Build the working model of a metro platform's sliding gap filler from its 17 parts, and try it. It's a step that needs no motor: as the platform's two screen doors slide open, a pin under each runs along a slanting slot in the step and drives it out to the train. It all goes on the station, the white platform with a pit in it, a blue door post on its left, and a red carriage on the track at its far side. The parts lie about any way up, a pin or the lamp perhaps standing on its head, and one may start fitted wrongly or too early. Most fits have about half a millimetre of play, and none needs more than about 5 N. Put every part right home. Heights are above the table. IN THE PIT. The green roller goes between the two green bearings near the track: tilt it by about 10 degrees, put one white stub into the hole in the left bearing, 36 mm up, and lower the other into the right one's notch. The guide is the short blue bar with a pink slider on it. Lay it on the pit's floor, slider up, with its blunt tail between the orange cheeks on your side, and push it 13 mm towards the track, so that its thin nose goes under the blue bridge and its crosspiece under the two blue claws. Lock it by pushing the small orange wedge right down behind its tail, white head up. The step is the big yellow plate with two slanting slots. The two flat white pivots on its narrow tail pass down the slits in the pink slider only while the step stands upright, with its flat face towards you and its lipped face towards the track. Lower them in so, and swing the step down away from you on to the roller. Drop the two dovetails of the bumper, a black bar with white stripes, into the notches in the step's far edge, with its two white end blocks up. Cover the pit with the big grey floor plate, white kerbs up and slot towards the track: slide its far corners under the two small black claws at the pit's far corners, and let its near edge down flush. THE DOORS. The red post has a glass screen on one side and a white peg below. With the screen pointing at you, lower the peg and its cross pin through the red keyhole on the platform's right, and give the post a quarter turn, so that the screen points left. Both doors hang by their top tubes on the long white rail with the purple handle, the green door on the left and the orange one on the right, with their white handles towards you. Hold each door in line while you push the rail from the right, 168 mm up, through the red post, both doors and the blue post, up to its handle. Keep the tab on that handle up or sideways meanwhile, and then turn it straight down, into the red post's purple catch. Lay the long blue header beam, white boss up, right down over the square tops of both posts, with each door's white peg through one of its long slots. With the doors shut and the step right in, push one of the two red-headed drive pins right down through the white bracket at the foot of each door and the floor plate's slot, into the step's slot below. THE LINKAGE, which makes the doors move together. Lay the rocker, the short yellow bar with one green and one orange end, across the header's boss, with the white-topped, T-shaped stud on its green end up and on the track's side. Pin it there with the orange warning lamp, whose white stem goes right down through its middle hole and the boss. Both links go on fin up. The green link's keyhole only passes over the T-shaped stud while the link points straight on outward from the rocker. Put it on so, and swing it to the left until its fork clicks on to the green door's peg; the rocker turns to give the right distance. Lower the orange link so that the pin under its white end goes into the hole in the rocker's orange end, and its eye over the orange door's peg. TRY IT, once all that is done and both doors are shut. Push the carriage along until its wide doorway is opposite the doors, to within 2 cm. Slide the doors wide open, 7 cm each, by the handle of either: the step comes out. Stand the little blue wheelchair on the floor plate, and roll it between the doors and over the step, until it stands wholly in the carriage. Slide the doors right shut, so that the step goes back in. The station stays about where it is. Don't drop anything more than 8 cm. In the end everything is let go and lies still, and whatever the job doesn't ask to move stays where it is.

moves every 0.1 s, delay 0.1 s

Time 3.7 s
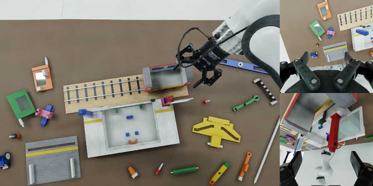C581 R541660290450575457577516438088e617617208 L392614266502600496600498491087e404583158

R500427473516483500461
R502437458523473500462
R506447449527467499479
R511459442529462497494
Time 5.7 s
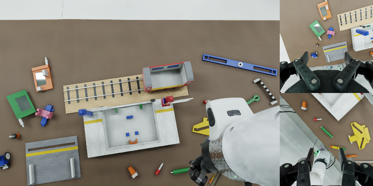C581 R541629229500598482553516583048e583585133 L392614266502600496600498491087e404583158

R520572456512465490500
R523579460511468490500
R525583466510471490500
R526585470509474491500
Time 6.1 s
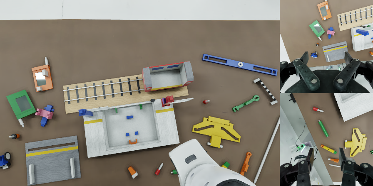C581 R540651214512599490521507597048e580590113 L392614266502600496600498491087e404583158

R526586475508476492500
R524587479507478492500
R522587481506479493500
R519586483505480493500
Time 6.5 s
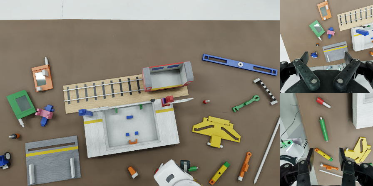C581 R542675206520598496502504600048e582594103 L392614266502600496600498491087e404583158

R519576488505484495500
R519567493504487496500
R518550500503491499500
R516537504502494500500
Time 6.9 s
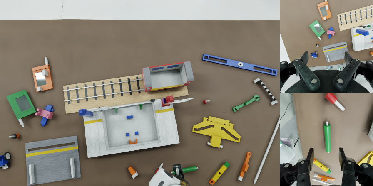C581 R546700200527596502486501599048e583595099 L392614266502600496600498491087e404583158

R511522506501496502500
R506512506500497502500
R503506506500497502500
R502504506500498502500
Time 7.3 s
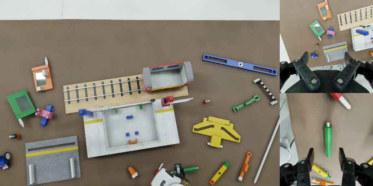C581 R548704200527596504485500599048e583595099 L392614266502600496600498491087e404583158

R503503506500498502500
R503503506500498502500
R503503505
R503502504
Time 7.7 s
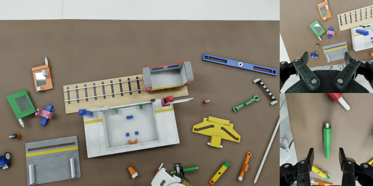C581 R548705201527596504484500599048e583595100 L392614266502600496600498491087e404583158

R503501503
R502500502
hold
hold
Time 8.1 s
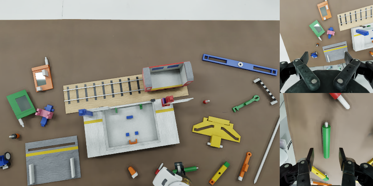C581 R549705202525597504483500599048e583595101 L392614266502600496600498491087e404583158

hold
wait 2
R503511502
R506522503501501500500
R508530502
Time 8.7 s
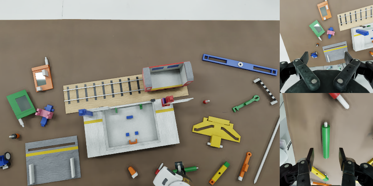C581 R549707203525597505484500599048e583594102 L392614266502600496600498491087e404583158

R509534500
R507529499
R504523499
R501514499
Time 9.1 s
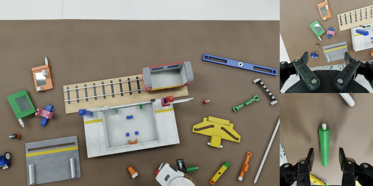C581 R552714203525597505483500599048e582593105 L392614266502600496600498491087e404583158

R499508499
R499504499
R499503499
R499503499
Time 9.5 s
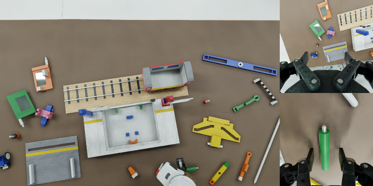C581 R552716203524597504483500599048e581592107 L392614266502600496600498491087e404583158

R499502499
hold
hold
hold
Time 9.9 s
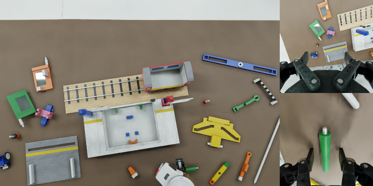C581 R552717203525597504484500599048e581592107 L392614266502600496600498491087e404583158

hold
hold
R500500500500500499460
R500500500500500499460
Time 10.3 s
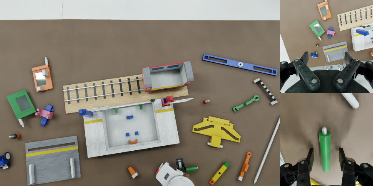C581 R552717203525597504485500599047e581592107 L392614266502600496600498491087e404583158

R500499500500500499460
R500499500500500500470
R500499501500500500483
R500499501500500500484
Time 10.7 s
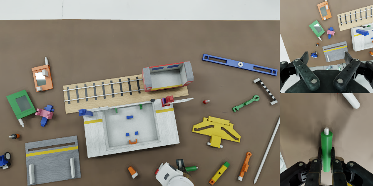C581 R552717203525597504485500599017e581592107 L392614266502600496600498491087e404583158

R500499501500500500484
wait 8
R501489500
R501479500
R497465502500504500490
R494455503502508501490
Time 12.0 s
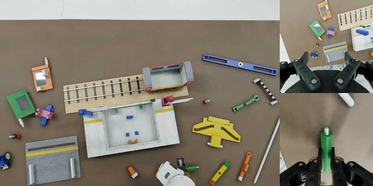C581 R552714204525597503487500599017e581592108 L392614266502600496600498491087e404583158

R485455513506522502490
R479459522510534503490
R475465530512545503490
R473471536512550503490
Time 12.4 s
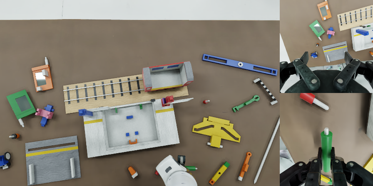C581 R546704209520598501510497599017e581591109 L392615266502600496600498491087e404583158

R470477538511554504490
R466483537509555505490
R461489535507556507490
R458493533506556508490
